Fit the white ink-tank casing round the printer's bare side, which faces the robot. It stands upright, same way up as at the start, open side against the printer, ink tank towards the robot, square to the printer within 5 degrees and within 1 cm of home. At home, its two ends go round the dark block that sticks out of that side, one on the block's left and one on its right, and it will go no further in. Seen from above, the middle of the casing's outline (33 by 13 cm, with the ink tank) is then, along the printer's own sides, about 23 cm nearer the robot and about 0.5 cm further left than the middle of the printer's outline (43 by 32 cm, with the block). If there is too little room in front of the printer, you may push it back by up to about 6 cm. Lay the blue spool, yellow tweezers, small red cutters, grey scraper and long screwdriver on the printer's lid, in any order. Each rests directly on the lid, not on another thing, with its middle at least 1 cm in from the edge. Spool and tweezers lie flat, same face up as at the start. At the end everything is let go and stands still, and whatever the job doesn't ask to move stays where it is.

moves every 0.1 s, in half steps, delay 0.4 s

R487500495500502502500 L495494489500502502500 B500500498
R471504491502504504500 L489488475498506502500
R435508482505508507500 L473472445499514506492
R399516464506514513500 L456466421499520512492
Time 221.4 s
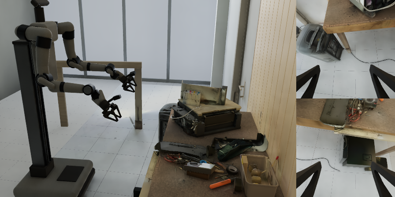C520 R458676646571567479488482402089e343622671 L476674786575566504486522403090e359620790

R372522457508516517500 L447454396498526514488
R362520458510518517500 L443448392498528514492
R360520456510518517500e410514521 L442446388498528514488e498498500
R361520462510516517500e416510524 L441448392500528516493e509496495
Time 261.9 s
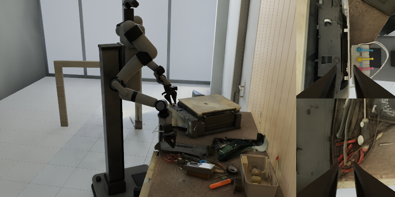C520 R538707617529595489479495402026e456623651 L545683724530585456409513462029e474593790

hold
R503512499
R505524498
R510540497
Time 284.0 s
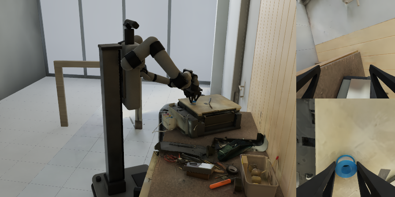C520 R581682733498599513585495552037e546616648 L603692818587542527549418470088e488634778

R500502500500500500513
hold
R501498503
R501498503
hold
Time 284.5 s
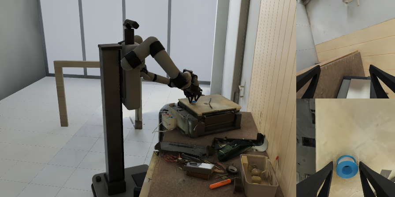C520 R581683733498599512585495552049e546615648 L603692818587542527549418470088e488634778

R502484501
R503470499
R506456483
R512450462496500499500
R528474423492502497500
R538496397492500497500
R543514371491498497500e483456419
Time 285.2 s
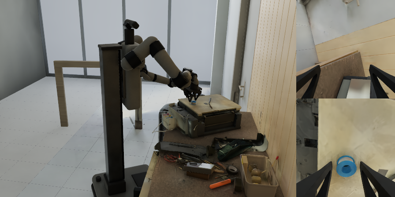C520 R580678734498599514584495554049e546613646 L603692818587542527549418470088e488634778

R546520359491500495500e477454417
R547516355489500494495
R543512360491498495495
R525518358491498495495
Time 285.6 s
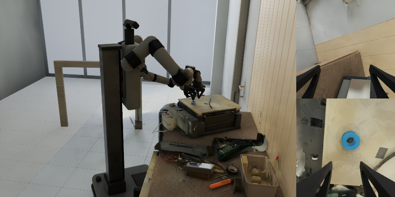C520 R586674717500599510583494555049e545606635 L603692818587542527549418470088e488634778

R512524353491498495500
R497526354491498497500
R490524353491498497500
R481524354491498495500
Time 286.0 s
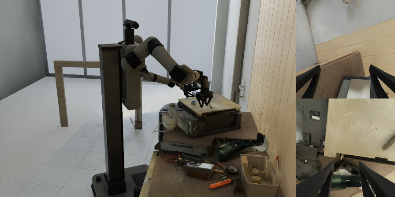C520 R595677690505600505582493557044e539597621 L603692818587542527549418470088e488634778

R477526355491498495500
R475526354491498497495
R473530355490498498495
R475528350489500496495
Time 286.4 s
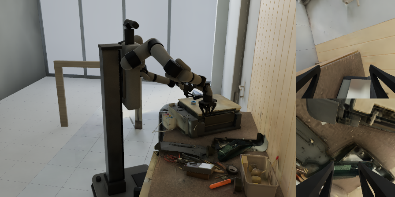C520 R594681662509600501580492560043e531587610 L603692818587542527549418470088e488634778

R476528352489498494500
R476538357489496496500
R478546358489496496500
R482562372491496497500
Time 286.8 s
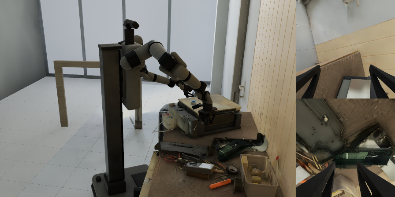C520 R590686636513599498578491562037e525579606 L603692818587542527549418470088e488634778

R486572382493498495500
R496580418495498496500
R500586455
R500570489
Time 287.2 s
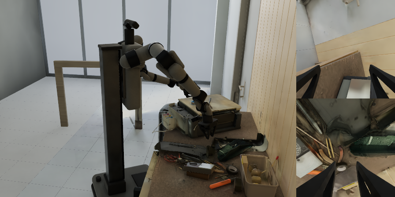C520 R587695608517598492576492565036e523579604 L603692818587542527549418470088e488634778

R499550504
R500522500
R503506497
hold
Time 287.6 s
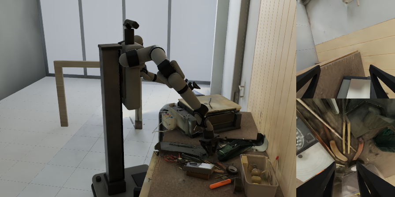C520 R587709595520597489575492565036e524590605 L603692818587542527549418470088e488634778

R500500496
R500500496
R500502496
hold
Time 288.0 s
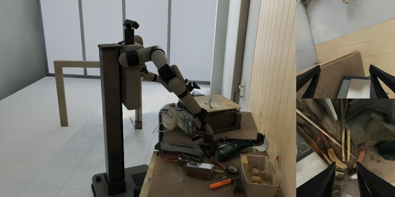C520 R587712596519598490575492565036e525594605 L603692818587542527549418470088e488634778

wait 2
R503514497
R506528496
R506548502
R504562508
R503558510
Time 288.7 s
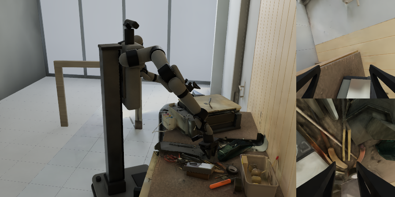C520 R588712594520597489575492566036e525596606 L603692818587542527549418470088e488634778

R501548509
R503530510
R502520507
R502510507
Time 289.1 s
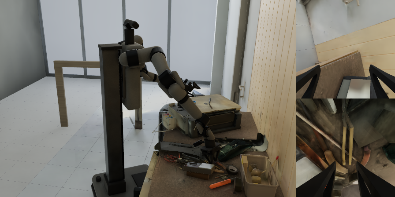C520 R590721593520597489575493566036e526604608 L603692818587542527549418470088e488634778

R500506504
R500504504500498500464
R500504504500498500464
R500504504500500500480
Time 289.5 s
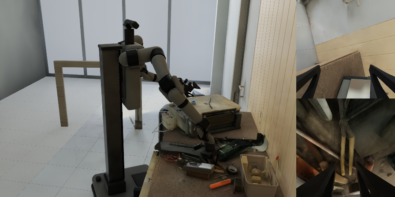C520 R590725593520597489575492566036e527610610 L603692818587542527549418470088e488634778

R500504504500500500482
R499502504500500500482
R498504506502500501482
hold
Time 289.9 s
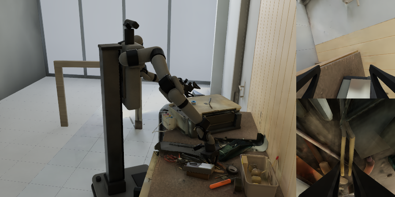C520 R590725593520597489574493566019e527610610 L603692818587542527549418470088e488634778

hold
R499502504
R499502504
hold
R502488501
R500476500
R501448498498500499490
R508420490493500495490
R515388493489502494490
R512372496486504493490
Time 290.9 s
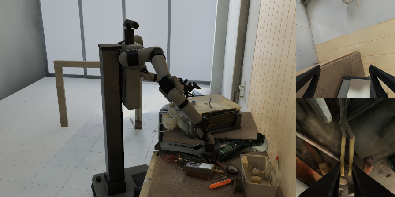C520 R589724595519598491574492566019e526606609 L603692818587542527549418470088e488634778

R510374529489506494490
R508380554492508497490
R513400586496510499490
R518418601499510497490
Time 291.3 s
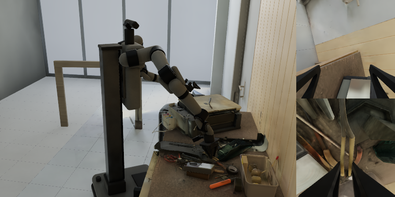C520 R589707598521597487575493566019e525591606 L603692818587542527549418470088e488634778

R522442613498510499490
R523460622497510501490
R529474634502510501490
R530480643504508500490
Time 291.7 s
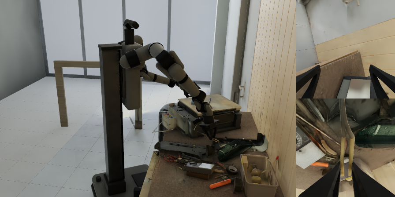C520 R591687616521596483578493562019e523577605 L603692818587542527549418470088e488634778

R536478639503508499490
R536478639501508498490
R535478643501508498490
R532478644503508499490
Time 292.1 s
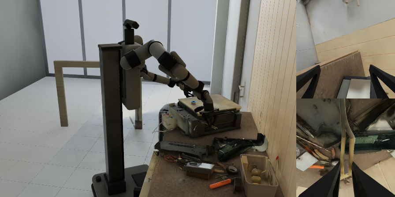C520 R595682640518597481584496555019e527582608 L603692818587542527549418470088e488634778

R527480640502508501490e551570576
R518482641502508501490e550558591
R502490646502510501490
R493490645501510498490
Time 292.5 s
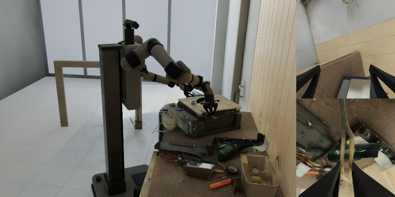C520 R601678668517596480587496549019e537595618 L603692818587542527549418470088e488634778

R481494644503508499490
R475494638502506501490e532492614
R478508605502504501490e523484598
R492512580503504497490
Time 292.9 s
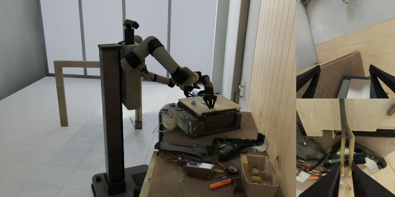C520 R603676696515597478590496542019e546605637 L603692818587542527549418470088e488634778

R500526540
R501538513
R500534500e500498517
R500526494e504486512
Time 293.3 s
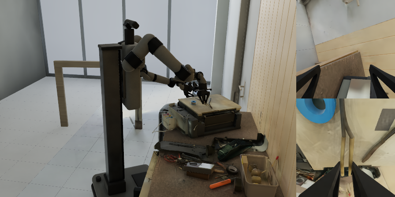C520 R598678719513597480592496539019e550607655 L603692818587542527549418470088e488634778

R504502500
R506498500
R504500495
R504500495
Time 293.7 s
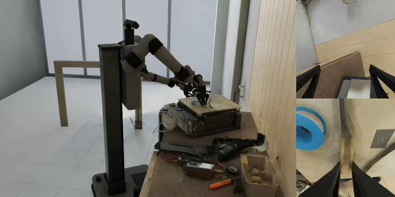C520 R597685720513597479592497539019e550608660 L602692818587542527549418470088e488634778

R504498495
R504500495
R504500495
hold
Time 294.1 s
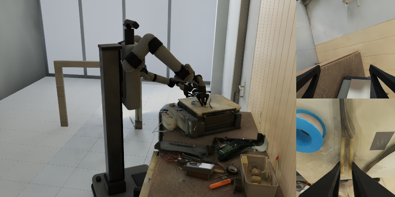C520 R598684721514597479592495539019e550607661 L602692818587542527549418470088e488634778

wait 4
R500500500498500499514
R500500500498500499514
R501502498500500500512
R498504499
R498504499
hold
hold
R497486501
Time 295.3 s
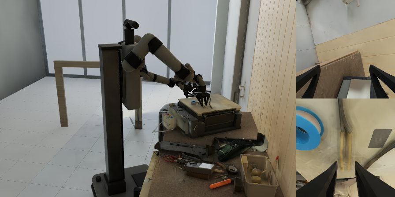C520 R598684720514597479592495538031e551606661 L602692818587542527549418470088e488634778

R497470503
R499456487501502503500
R502450471504504501500
R512472421507508505500e500458425
R516496384510512508500e491466398
R523508353511516506500
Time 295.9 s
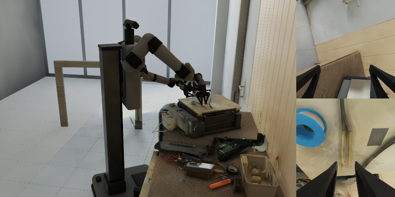C520 R597679721514597480592495539031e551604658 L602692818587542527549418470088e488634778

R513514345514516507500
R482530348515514510500
R465534348514516509500
R444538359514514509500
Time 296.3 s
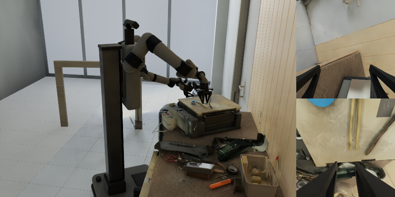C520 R600675703509599487595496532031e549598642 L602692818587542527549418470088e488634778

R433538366512514509500
R423540369512514509496
R423540369514514507500
R425536369514516507500
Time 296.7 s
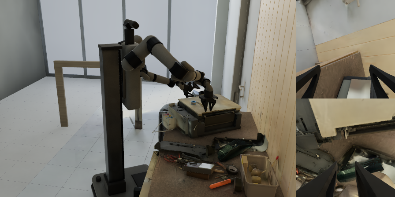C520 R595680676503600500597498523031e538592620 L602692818587542527549418470088e488634778

R425534369512516507500
R425534376513514505500
R421538374512516507500
R419536384513516505500
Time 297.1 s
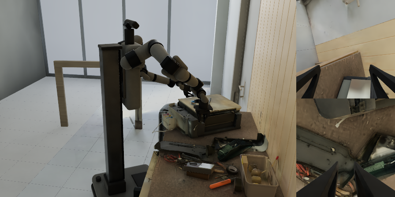C520 R580687652498599512599500514027e527582607 L602692818587542527549418470088e488634778

R421536391513514505500
R416536398513514505500
R418536405511514504500
R432546436509510503500
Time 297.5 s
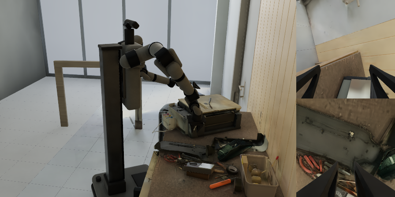C520 R565694630497597524600502505027e520573604 L602692818587542527549418470088e488634778

R450556462507508503500
R473552498506504500500
R485544518
R496524516
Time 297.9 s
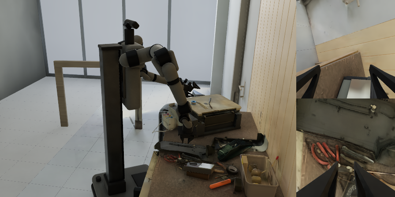C520 R550701610497595531600504496027e519575603 L602692818587542527549418470088e488634778

R501508503
R502502494
R501502496
R501502496
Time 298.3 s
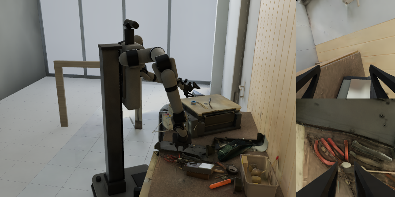C520 R546709612497593535600505494027e520581603 L602692818587542527549418470088e488634778

R501502496
hold
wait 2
R501512503
R502524507
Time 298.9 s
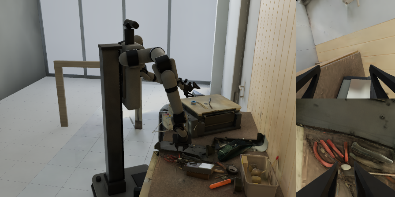C520 R546709611497594535600505495027e520582603 L602692818587542527549418470088e488634778

R498542516502498501500
R496556528
R494554528
R495544526
R496528516
